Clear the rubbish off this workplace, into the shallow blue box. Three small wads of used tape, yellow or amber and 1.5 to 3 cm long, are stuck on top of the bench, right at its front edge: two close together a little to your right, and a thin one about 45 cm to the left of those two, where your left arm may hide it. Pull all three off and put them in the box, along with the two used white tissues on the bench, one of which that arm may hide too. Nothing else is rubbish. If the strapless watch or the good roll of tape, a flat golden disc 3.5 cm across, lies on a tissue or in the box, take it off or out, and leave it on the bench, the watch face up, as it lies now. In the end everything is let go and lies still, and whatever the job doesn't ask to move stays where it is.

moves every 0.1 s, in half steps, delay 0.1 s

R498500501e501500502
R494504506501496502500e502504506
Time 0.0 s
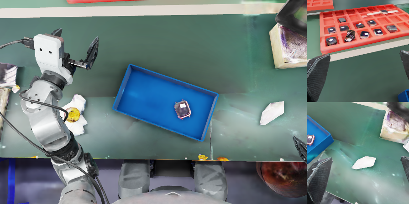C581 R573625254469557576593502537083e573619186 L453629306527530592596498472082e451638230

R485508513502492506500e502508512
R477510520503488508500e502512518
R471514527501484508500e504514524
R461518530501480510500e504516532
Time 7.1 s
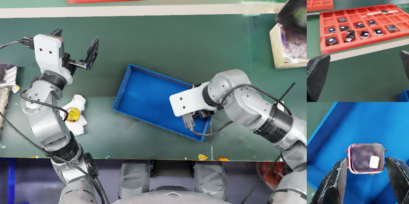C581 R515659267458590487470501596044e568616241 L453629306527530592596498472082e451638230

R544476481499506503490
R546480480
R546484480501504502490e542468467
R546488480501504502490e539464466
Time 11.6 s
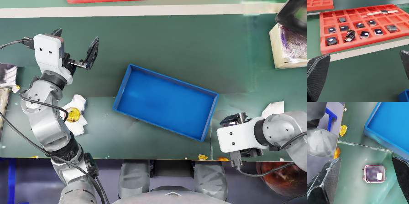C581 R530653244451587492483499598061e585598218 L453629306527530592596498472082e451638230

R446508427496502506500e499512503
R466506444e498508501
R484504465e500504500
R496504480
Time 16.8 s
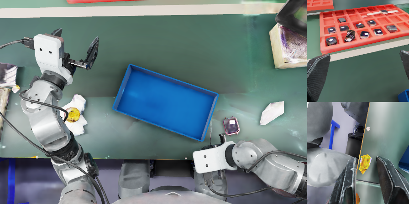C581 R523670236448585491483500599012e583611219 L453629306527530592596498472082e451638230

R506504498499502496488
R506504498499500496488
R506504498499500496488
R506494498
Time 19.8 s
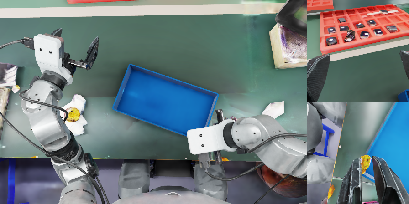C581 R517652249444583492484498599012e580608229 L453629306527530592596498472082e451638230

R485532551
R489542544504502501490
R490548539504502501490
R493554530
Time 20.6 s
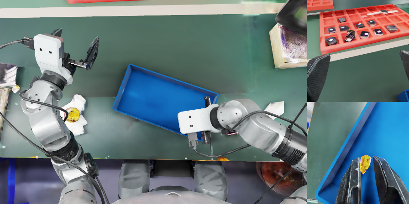C581 R513665257442581493485497599024e574616233 L453629306527530592596498472082e451638230

R503502508
R501502508
R500502506
R501502504
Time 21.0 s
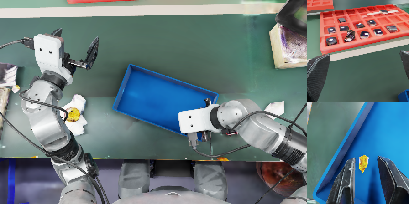C581 R513665258442581494485497599025e575616233 L453629306527530592596498472082e452638230

R501470504
R501440502
R517424482
R534424457
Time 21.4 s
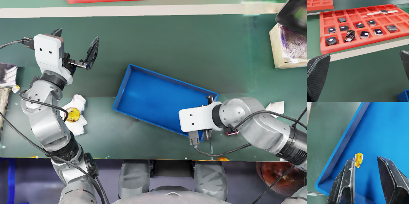C581 R515658258443582497486494599025e577611231 L453629306527530592596498472082e452638230

R545426445
R540424444500496506500
R520446466500496506500e525436462
R499470485503496508500e508466487
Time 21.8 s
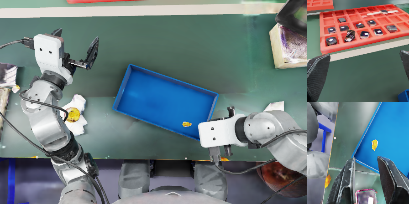C581 R524647249444583495486496599025e584602224 L453629306527530592596498472082e452638230

R489488497500498506500
R496500495
hold
hold
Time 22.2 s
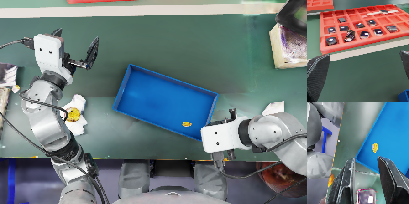C581 R523646249442581496485494599025e584599223 L453629306527530592596498472082e452638230

hold
hold
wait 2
R509514495501502496500e501498496
R534550480499508484500e503496484
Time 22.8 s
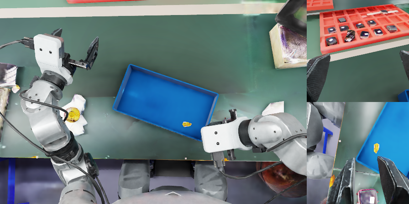C581 R523646249442582495486496599025e585598222 L453629306527530592596498472082e452638230

R560588459499512471500e506492473
R573602435499510465500e506488468
R570590424497504467500e505486471
R546558436499498477500e504490480
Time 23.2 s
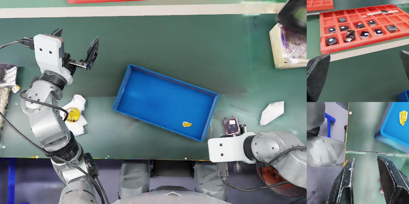C581 R535663238459591496494502600025e586597218 L453629306527530592596498472082e452638230

R520526466501496489500e501494491
R504508486
R500502494
R499500496
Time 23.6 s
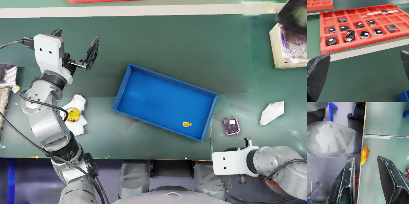C581 R538666235463593496493502600025e586596216 L453629306527530592596498472082e452638230

R499500496
R499500496
R497498497
hold
hold
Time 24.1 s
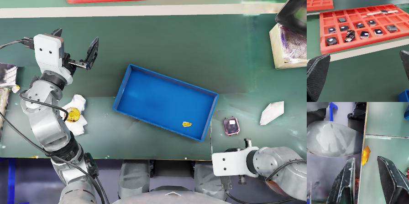C581 R538666234463593496492502600025e586596216 L453629306527530592596498472082e452638230

hold
hold
R501512502
R501524504
R503526503
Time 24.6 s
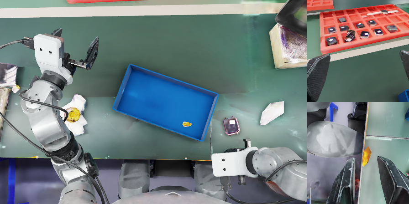C581 R538668234463593496493502600025e586597216 L453629306527530592596498472082e452638230

R503522501
R502514499
R499512498
R499506498498500501475
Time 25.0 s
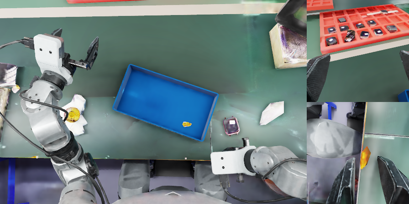C581 R538670235463593496492501600025e586599216 L453629306527530592596498472082e452638230

R501506497498500501475
R504500494498502501487
R503500495498502501491
R503500495497502499491
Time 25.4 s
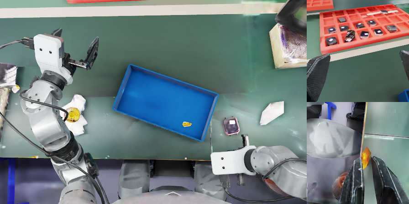C581 R538670235463593497491500600010e586599216 L453629306527530592596498472082e452638230

R501502497497502499491
R502490499
R502480499
R499470504
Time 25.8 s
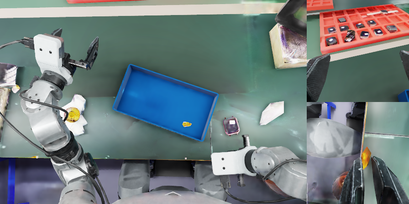C581 R539668235464593497492500600010e586597216 L453629306527530592596498472082e452638230

R494466506
R496478506
R497488503
R496496501
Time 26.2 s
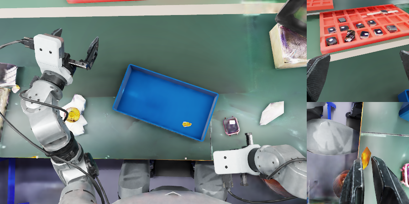C581 R539665236464593497492500600010e586595216 L453629306527530592596498472082e452638230

R496498501
R496498501
hold
hold
hold
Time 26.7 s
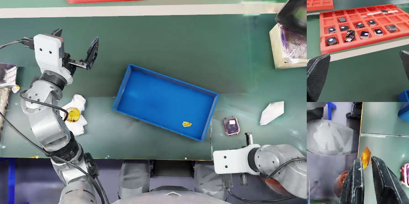C581 R538665236463593497493501600010e586595217 L453629306527530592596498472082e452638230

hold
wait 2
R494482508
R489464516500498500491
R479458526498496501491
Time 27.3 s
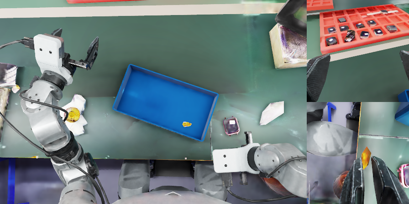C581 R537661238463593497491500600010e585595219 L453629306527530592596498472082e452638230

R475464532
R470472537496496499491
R473478540494496496491
R477486544496498495491
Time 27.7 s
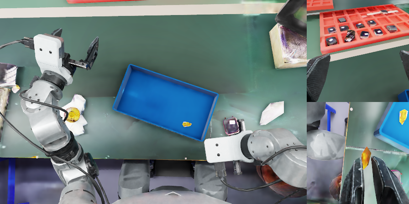C581 R530655245462592494487501599010e584598225 L453629306527530592596498472082e452638230

R479492545496500495491
R479500543494500496491
R476502548496498495491
R477510550496498495491
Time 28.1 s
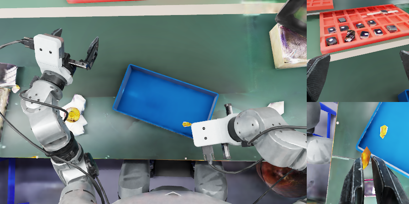C581 R524654252462592490484504599010e579603235 L453629306527530592596498472082e452638230

R478516554498498494491
R479528551
R480536547501498497491
R487546538
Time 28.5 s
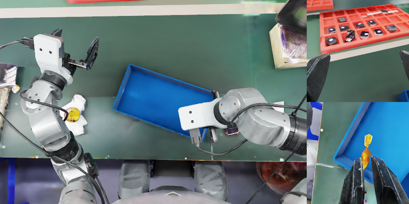C581 R519658259464592486482508598010e573607241 L453629306527530592596498472082e452638230

R494552532
R499534522506500498517
R501514516506500498517
R500500513506500498513
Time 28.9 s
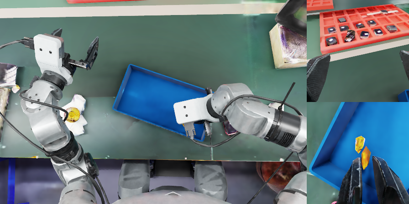C581 R519665261465592485481509598024e570611243 L453629306527530592596498472082e452638230

R499498511
R500496513
R500496513506500500500
R499496511
